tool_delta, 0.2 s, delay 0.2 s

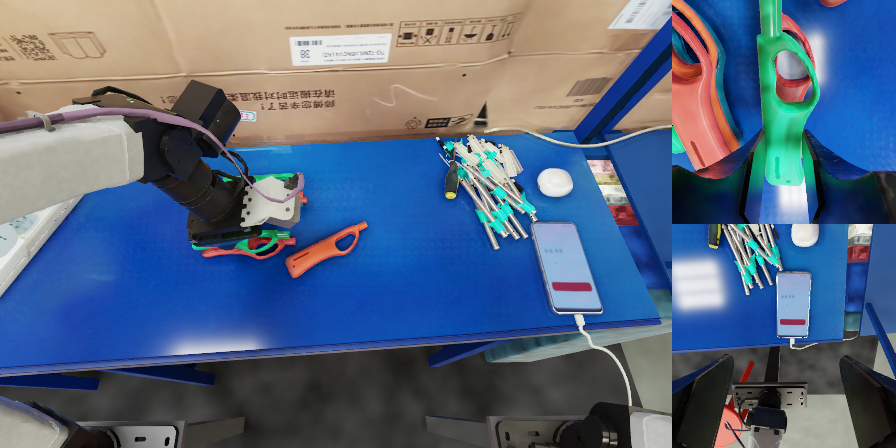R 357 238 220, 1 87 50, 100 -1 0, 87. L -163 512 236, 29 96 0, 0 -1 -100, 28. Camera 557, 0 89 45, 100 0 0

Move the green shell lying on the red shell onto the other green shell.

R500500500 L519461455501500497493
